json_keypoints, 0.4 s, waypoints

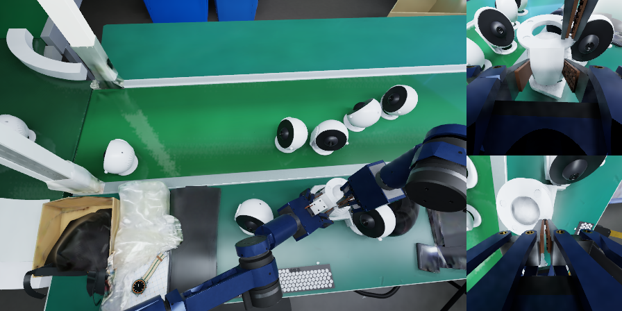R 490 -302 165, -4 3 -100, -96 -26 3, 3. L 500 -268 119, 35 -70 -63, -89 -46 1, 44. Camera 367 1 780, 40 -2 -92, -3 -100 1
{"right": {"points": [493.9, -305.8, 284.5, 500.5, -299.3, 164.3, 478.6, -305.2, 164.9]}, "left": {"points": [458.2, -184.3, 194.5, 472.0, -282.5, 119.8, 528.6, -253.3, 119.1]}}

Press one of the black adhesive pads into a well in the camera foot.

{"right": {"points": [493.7, -305.7, 280.8, 499.5, -299.5, 160.6, 479.5, -304.9, 161.1]}, "left": {"points": [458.2, -184.3, 194.5, 474.4, -281.3, 119.8, 526.2, -254.6, 119.1]}}
